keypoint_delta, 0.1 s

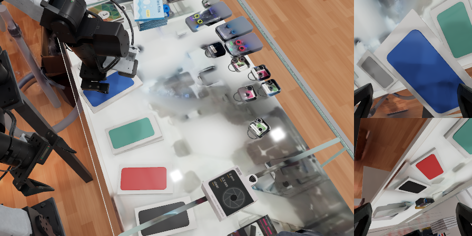R -283 698 227, 54 84 -4, 48 -27 83, 98. L -184 656 478, 12 97 20, -11 21 -97, 97. Camera 874, 0 89 46, 100 0 0

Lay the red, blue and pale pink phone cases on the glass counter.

R478540507544479498499488520 L505496506539495490482506501
